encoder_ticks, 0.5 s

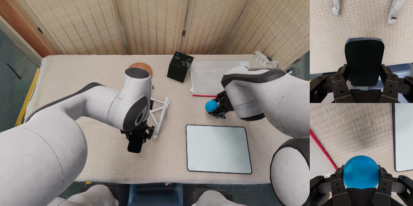R joints -4 8 -5 -147 57 147 2, 441 -262 79, 14 43 -89, -96 27 -2, 50. L joints -13 -12 -15 -152 -10 117 -57, 261 84 157, -39 8 -92, -16 -99 -2, 53. Camera 134 -11 867, 37 3 -93, 4 -100 -2
2007,2135,1995,371,2691,3716,2070,50,1900,1915,1873,318,1931,3384,1399,53

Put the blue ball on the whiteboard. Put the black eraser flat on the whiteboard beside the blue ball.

1979,2062,1966,299,2650,3683,2057,10,1860,2028,1826,427,1893,3387,1322,13
